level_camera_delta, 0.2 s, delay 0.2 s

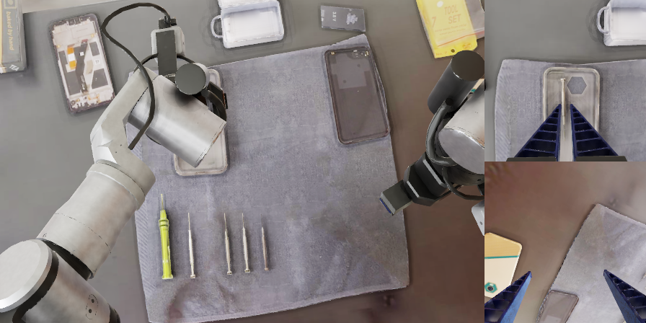R 253 1012 222, 1 99 -13, -85 -6 -53, 103. L -81 1091 377, 2 91 42, 99 -8 13, 14. Camera 1117, 0 97 25, 100 0 0

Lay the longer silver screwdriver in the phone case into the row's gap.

R500500500500500500501 L497510505500499500486
